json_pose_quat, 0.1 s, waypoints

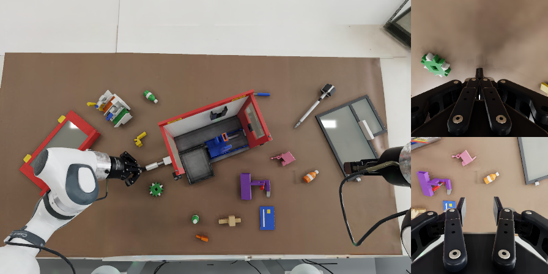R 457 -360 340, 0 0 -100, 6 -100 0, 40. L 452 241 21, -5 -53 -85, 91 32 -26, 0. Camera 451 20 890, 14 -2 -99, 0 -100 2
{"right": {"position": [0.457, -0.360, 0.340], "rotation": [0.000, -1.000, -0.028, 0.000], "gripper": 0.040}, "left": {"position": [0.452, 0.241, 0.021], "rotation": [0.129, 0.526, 0.804, -0.246], "gripper": 0.000}}

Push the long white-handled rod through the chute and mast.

{"left": {"position": [0.457, 0.230, 0.021], "rotation": [0.134, 0.525, 0.804, -0.243]}}
